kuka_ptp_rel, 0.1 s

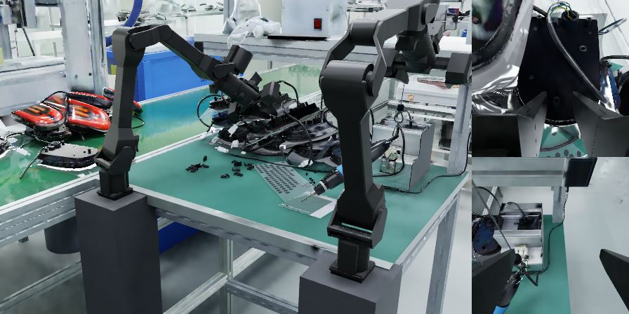R joints 0 69 75 -45 1 0, 349 -315 291, 78 -2 -62, -2 -100 0, 85. L joints -16 100 65 -2 12 -27, 460 141 132, 69 -41 -59, -12 -87 48, 25. Camera -777 -592 489, 78 54 -32, 57 -82 0

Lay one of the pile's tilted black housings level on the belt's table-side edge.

L: PTP_REL {A1 -0.21, A2 0.21, A3 -0.35, A4 0.57, A5 -0.19, A6 -0.15}
L: GRIP(26.0)
